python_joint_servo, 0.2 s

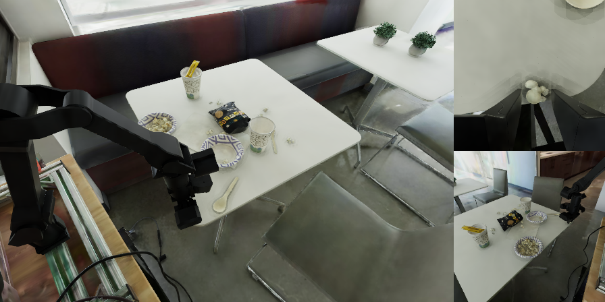R joints -22 113 59 -33 0 0, 305 -121 15, 5 -2 -100, -36 -93 0, 29. Camera 173 -423 622, 46 48 -75, 75 -66 3
arm.servo_j([-0.377, 1.968, 1.035, -0.583, 0.001, -0.004])
arm.gripper.move(0.029)

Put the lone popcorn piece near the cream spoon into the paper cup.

arm.servo_j([-0.377, 1.970, 1.036, -0.583, 0.001, -0.004])
arm.gripper.move(0.019)
